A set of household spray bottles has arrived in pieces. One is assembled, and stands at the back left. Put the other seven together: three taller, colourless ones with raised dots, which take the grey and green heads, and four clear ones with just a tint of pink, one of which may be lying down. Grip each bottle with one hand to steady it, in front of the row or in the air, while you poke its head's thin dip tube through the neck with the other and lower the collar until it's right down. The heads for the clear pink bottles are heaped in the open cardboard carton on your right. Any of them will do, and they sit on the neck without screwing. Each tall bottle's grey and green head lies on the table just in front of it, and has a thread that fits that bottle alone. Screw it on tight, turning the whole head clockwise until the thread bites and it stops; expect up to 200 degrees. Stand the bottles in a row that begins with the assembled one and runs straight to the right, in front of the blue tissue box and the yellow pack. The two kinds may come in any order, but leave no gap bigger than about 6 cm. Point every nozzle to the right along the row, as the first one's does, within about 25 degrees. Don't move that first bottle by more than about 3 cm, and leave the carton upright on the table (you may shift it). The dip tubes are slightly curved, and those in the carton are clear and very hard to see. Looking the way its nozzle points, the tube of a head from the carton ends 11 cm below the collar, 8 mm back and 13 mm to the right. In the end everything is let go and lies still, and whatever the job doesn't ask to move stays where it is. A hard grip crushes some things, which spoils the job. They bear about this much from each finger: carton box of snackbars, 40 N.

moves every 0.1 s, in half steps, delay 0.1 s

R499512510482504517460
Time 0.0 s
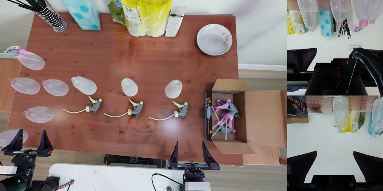C579 R533635233499507600400498499088 L384633243504504600400498504088

R498522522467506535460
R500528528458512546468
R500528528458514548487
R500528528458516548500
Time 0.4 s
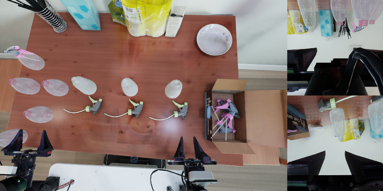C579 R532638237499528596402479505045 L384633243504504600400498504088

R500530528456518546500
R498532526454522544500
R496534524454524544500
R496534524454526542500
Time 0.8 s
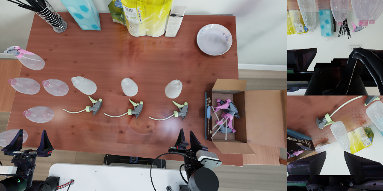C579 R532643243498553585413457525042 L384633243504504600400498504088

R496534524454528540500
R498534524453532536500
R498536522451536534500
R498536520451538532500
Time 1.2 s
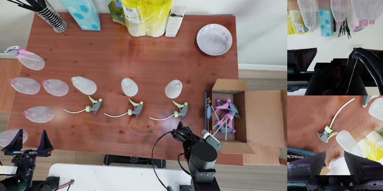C579 R531648248496575566431449552042 L384633243504504600400498504088

R496534518451540530500
R496534518450542526500
R499536516450542522500
R499538514448544518500
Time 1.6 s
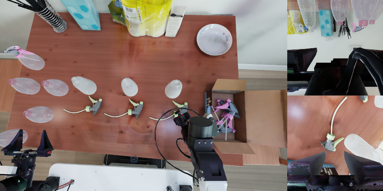C579 R530653254494590543456459580042 L384633243504504600400498504088

R497536514448546516500
R497534512449546514500
R497534510447546511500
R500524500463530507500
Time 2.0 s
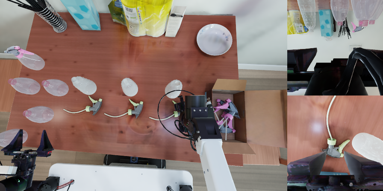C579 R529659260492598517483482597042 L384633243504504600400498504088

R503514488480516502500
R505506486492506499500
R505506490494502499500
R505506492
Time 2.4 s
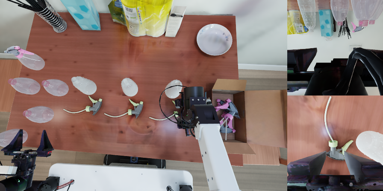C579 R529660260491599508493492599042 L384633243504504600400498504088

R503508492
R503506494
R502504496
R502502496
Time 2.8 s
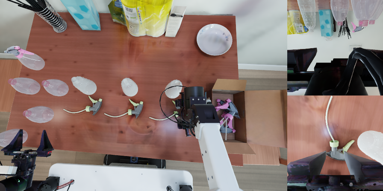C579 R529661259491599506493494600042 L384633243504504600400498504088

hold
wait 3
R500524502
R498544504
R497546506
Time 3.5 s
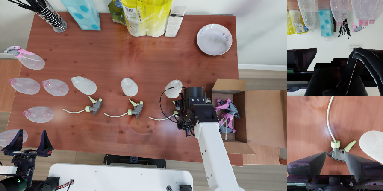C579 R529664259491600504493495600042 L384633243504504600400498504088

R497534510
R495528510
R495526508
R495520506
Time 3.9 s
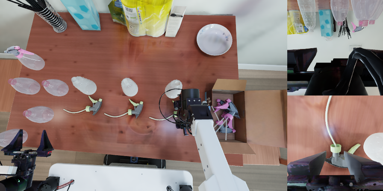C579 R529671259491600504493495600042 L384633243504504600400498504088

R497512506
R497512506
R498514504
R498516504
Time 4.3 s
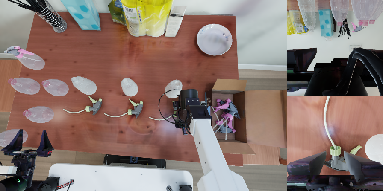C579 R529674259491600505493495600042 L384633243504504600400498504088

R498516504
R498510504
R498504504
R498500504
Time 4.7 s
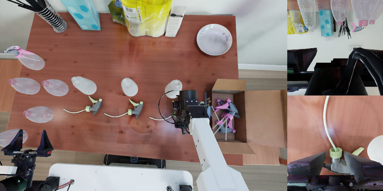C579 R529676259491600504493495600042 L384633243504504600400498504088

R498500504
hold
R498500502500502500460
R500500502500500500460
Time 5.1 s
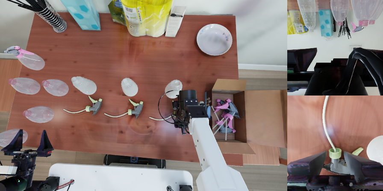C579 R528676260491600505493495600035 L384633243504504600400498504088

R500500500500500500472
R500500500500500500473
R500500500500500500473
R500500500500500500473
R500474498
R501448494
R476448478
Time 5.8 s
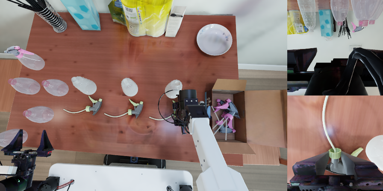C579 R528674260491599505493494600027 L384633243504504600400498504088

R451466462
R455486464
R453494468
R447498463
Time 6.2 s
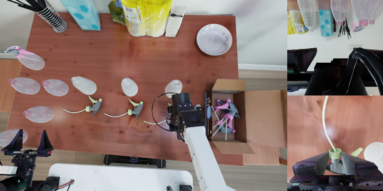C579 R522668255492600505493494600027 L384633243504504600400498504088

R433498458
R458498474
R460498474
R449498467
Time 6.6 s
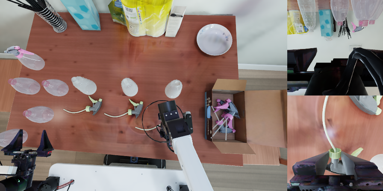C579 R512668248492600505492495600027 L384633243504504600400498504088

R433498458
R458498474
R460498474
R449498467
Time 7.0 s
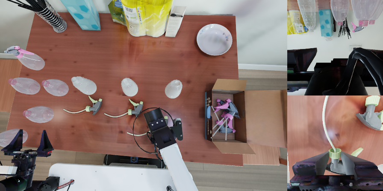C579 R502667242492600505492494600027 L384633243504504600400498504088

R433498458
R458500474
R460500472
R455500468
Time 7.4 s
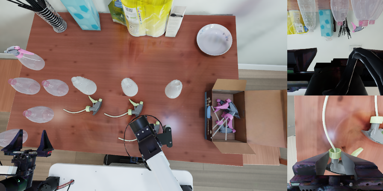C579 R492667236492600505492494600027 L384633243504504600400498504088

R447500463
R464500477
R477514486
R483522490
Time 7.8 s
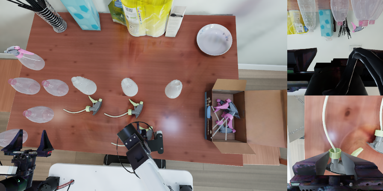C579 R484668231492600505492494600027 L384633243504504600400498504088

R485524491
R489520493
R490514495
R496514496
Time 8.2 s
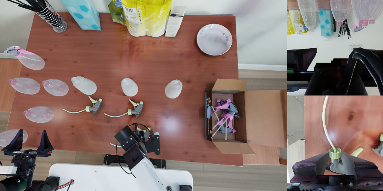C579 R482672229492600505493494600027 L384633243504504600400498504088

R498514498
R500516498
R498514500
R500510500
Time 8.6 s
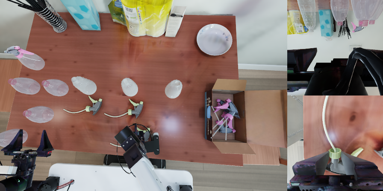C579 R481675229492600505493494600027 L384633243504504600400498504088

R500504500
hold
hold
hold
R500500498500500500519 L500500500500500500460
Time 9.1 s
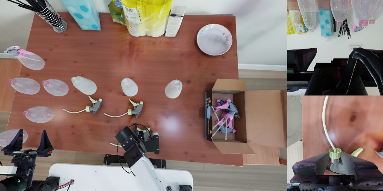C579 R481676229492600505493494600027 L384633243504504600400498504088

R500500498500500500519 L500500500500500500460
R500500498500500500517 L500500500500500500467
L500500500500500500486
L500500500500500500495
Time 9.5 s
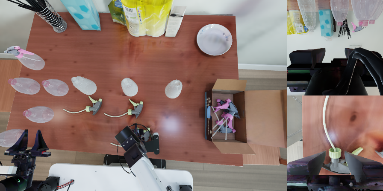C579 R481676229492600505493494600045 L384633243504504600400498504045

hold
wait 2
R504466500
R508434499502498500500
R521432512512486501500
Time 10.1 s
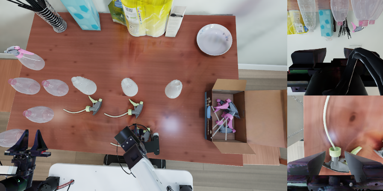C579 R481672229491599506493493600045 L384633243504504600400498504042

R536452521520474502500
R547474540532458503500 L543512496481514506500
R547482554542448506500 L585526489463528515500
R547484562548444502500 L606534485452534520500
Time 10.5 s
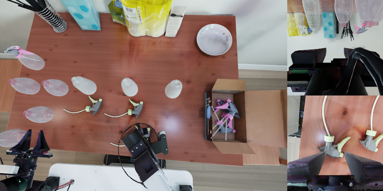C579 R488663233486597519478479595045 L390634242511511599401496511042

R543482564550444498500 L600540485450530524500
R540482566553446493500 L598538487452530524500
R540480566555448489500 L598534487454532524500
R539478564556452481500 L600532485458534524500
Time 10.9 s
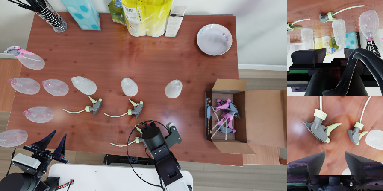C579 R498661244479589541451454574045 L410641240528544585408489536042

R539476564558454477500 L602532483458536526500
R541476564557458471500 L602532481459538529500
R540472566557460469500 L602532481459540531500
R539470564557464463500 L600534481461540533500
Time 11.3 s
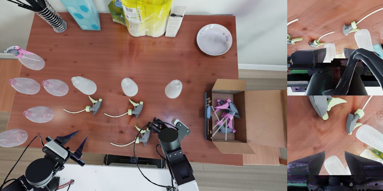C579 R507660253479576562429445543045 L430647237535570562421486560042

R539470564558468459500 L600534479463542533500
R539470562556472455500 L596534478465542537500
R541468562557476451500 L594534476465544537500
R541468560555480447500 L592534476466544539500
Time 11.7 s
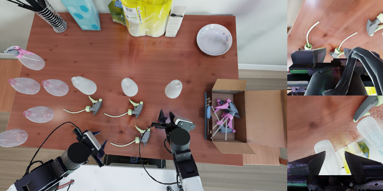C579 R515658263484559579411457514045 L450652235531588535442488581042

R543466560553484444500 L589536474466544541500
R543464558553488444500 L587536474468544543500
R543462556553488444500 L583536473470546546500
R527466537537492463500 L581536473470546546500
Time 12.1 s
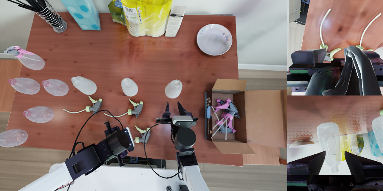C579 R523656272493538592401487498045 L470657233514598512469493595042

R506470519522494482500 L577536471470546548500
R495480508510494495500 L536526475477530534500
R496488504506496499500 L492516477486514521500
R496488504504496498500 L481502490493502509500
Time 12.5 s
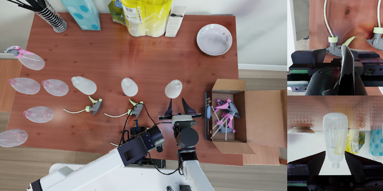C579 R526654275495529596400499495045 L483663230494600498492502600042

R496490504 L492502495496500504500
R496494502 L492504495496500504500
R498496500 L492504495
L494504495
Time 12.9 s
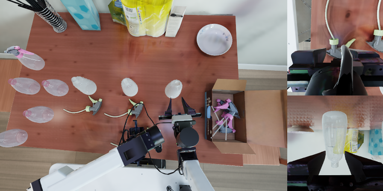C579 R525653276494528596400499494045 L482662230493600497492503600042

L498504496
L498504496
L500504498
hold
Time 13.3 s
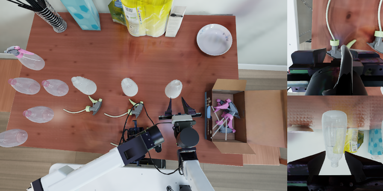C579 R525653276494528596400499494045 L482662229492600496492504600042

hold
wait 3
L498524498
L496542498
L500542500
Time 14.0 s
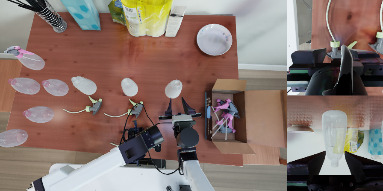C579 R525653276494528596400499494045 L481666229490599495492505600042

L506530503
L504524502
L504520502
L504514502
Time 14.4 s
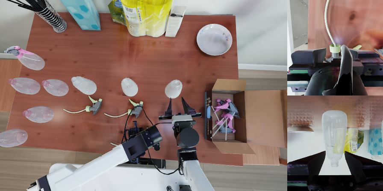C579 R525653276494528596400499494045 L480673228490599495492505600042

L504508502
L502508500
L500510500
L500512500
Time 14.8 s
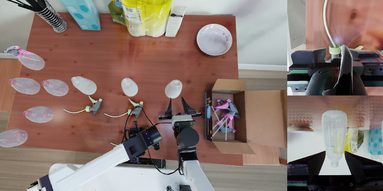C579 R525653276494528596400499494045 L480676228491599495492504600042

L502510500
L504504502
hold
hold
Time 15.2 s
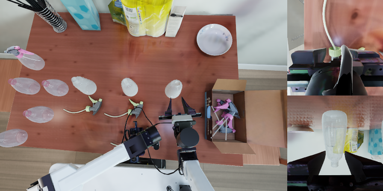C579 R525653276494528596400499494045 L480678228491599495492504600042

hold
hold
hold
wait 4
R500500500500500500540 L500500500500500502460
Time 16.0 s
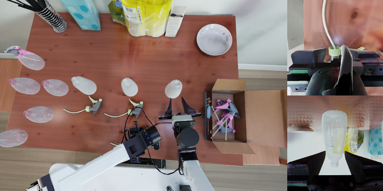C579 R525653276494528596400499494045 L481678228492600495492504600042

R500500500500500500540 L500500500500500502460
R500500500500500500529 L498502500500500502472
R500500500500500500509 L496504500500500502473
L498504500500500502473
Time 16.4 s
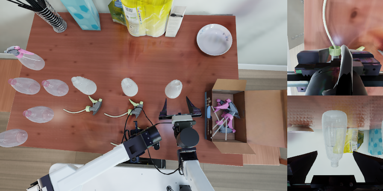C579 R525653276494528596400499494086 L481677228492600495492504600028

hold
hold
hold
L500472500
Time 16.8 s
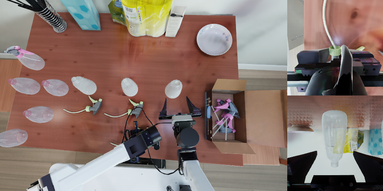C579 R525653276494528596400499494087 L481678228491599495492504600028

L502442502
L496418502505498494490
L488410501507496491490
L473394506516488475490
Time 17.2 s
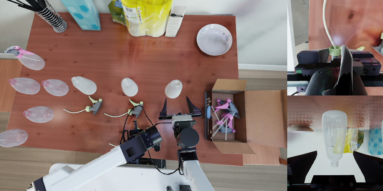C579 R525653276494528596400499494087 L481668229493600497492503600028

L463384509523482464490
L463376515530478454490
L466378517532478453490
L464380517530476452490
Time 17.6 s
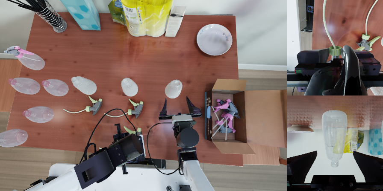C579 R525653276494528596400499494087 L473646229514598511482492598028

L464378519530476450490
L464374517528476450490
L464374517528476450490
L462374517529476448490
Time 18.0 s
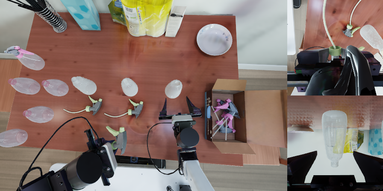C579 R525653276494528596400499494087 L465625231538587531466482592028

L458372516529476448490
L458370516527476446490
L458370516525478446490
L459368514525478446490
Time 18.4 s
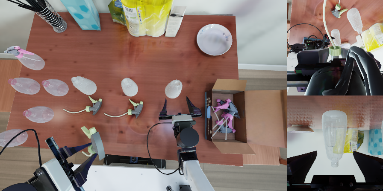C579 R525653276494528596400499494087 L457602233556566550448481583028

L457366512527478444490
L455366512525478444490
L453364514525480444490
L451364512525482442490
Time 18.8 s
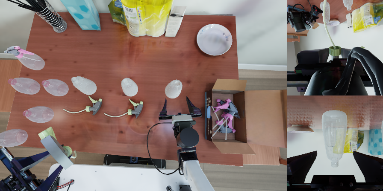C579 R525653276494528596400499494087 L449580234566538565434489574028

L449360510525482442490
L465406505518488459490
L482452502510492479490
L492482499503496492490
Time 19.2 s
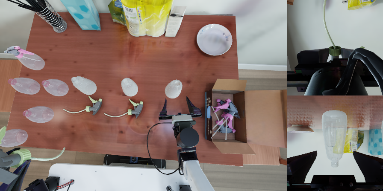C579 R525653276494528596400499494087 L443562236567511574426499567028

L494486499503498494490
L494486497503500494490
L492484497503500494490
L496488498
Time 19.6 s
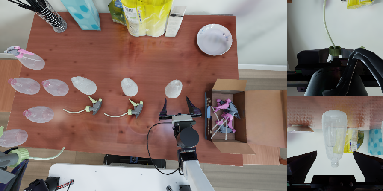C579 R525653276494528596400499494087 L442561236566511574425500566028

L498494500
L498494500
hold
hold
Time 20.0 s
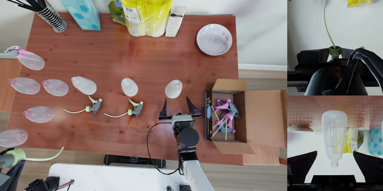C579 R525653276494528596400499494087 L442560236566509575425501566028

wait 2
R498522520
R496542540
R497530532
R498522528
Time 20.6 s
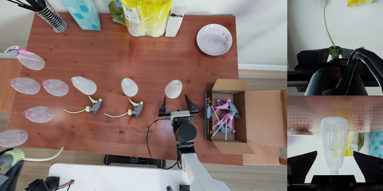C579 R525658280494530595400499493087 L442560236566509575425501566028

R499520532
R497528530
R498514518
R501508516
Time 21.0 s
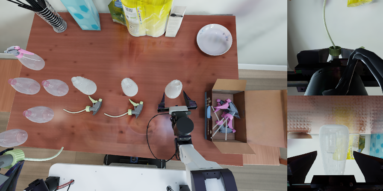C579 R524663285494529595400499493087 L442560236566509575425501566028

R501512516
R499516516
R499510512
R499506510
